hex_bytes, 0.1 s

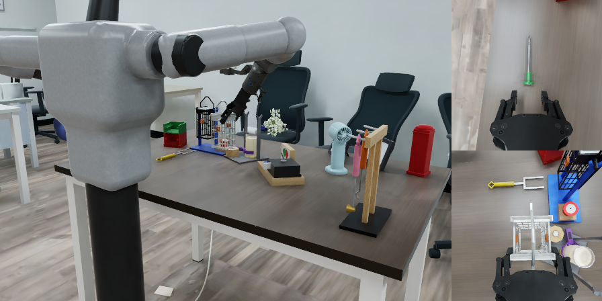R 14 249 1376, -45 82 34, 61 1 79, 67. L -426 357 1476, 25 86 44, 87 -1 -48, 44. Camera 417, 0 26 97, 100 0 0

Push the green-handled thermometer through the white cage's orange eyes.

8178607A67687F98C4A598008008008008008006A4
